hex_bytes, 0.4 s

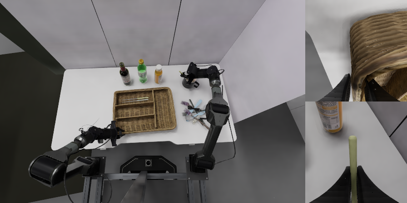R 209 899 525, -65 68 33, 36 -10 93, 6. L -182 944 142, 52 84 16, -9 -13 99, 17. Camera 1012, 1 94 35, 100 -1 0

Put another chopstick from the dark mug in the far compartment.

8C27F87987D58457F2FFF800800800800800800EC9
